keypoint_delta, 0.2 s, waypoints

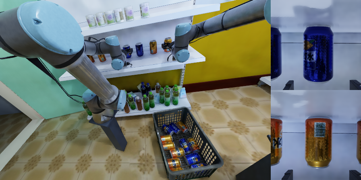R 237 261 895, 3 -1 100, -100 0 3, 87. L -139 260 924, 7 0 100, -100 1 7, 88. Camera 367, -11 61 78, 98 18 0

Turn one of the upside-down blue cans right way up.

R500500500503500500494500500 L507509558500499500500500500
